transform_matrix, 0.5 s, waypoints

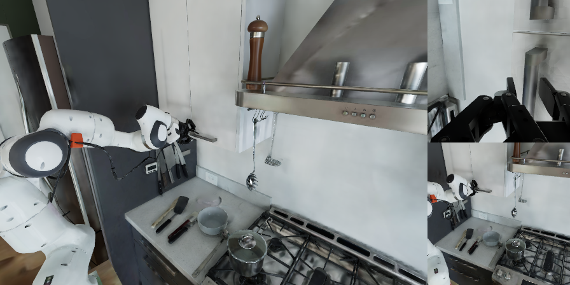R 645 222 532, 85 9 -52, 52 5 85, 33. Camera 23 -592 889, 64 68 -36, 73 -68 0
matrix: -0.099 0.518 0.850 0.645 0.995 0.046 0.088 0.222 0.006 0.854 -0.520 0.532; gripper: 0.033

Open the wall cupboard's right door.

matrix: -0.103 0.505 0.857 0.647 0.995 0.054 0.087 0.224 -0.002 0.861 -0.508 0.532
